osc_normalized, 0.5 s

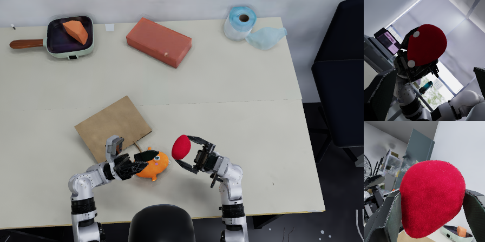R 293 -45 239, 24 78 57, 84 -47 29, 57. L 279 41 214, 9 -91 40, -60 27 76, 82. Camera 9 -31 983, 44 -2 -90, -6 -100 -1

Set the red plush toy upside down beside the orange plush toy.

[-0.010, 0.055, 0.045, 0.057, -0.068, 0.040, 0.60, 0.011, -0.069, 0.032, -0.075, 0.022, -0.044, -1.00]
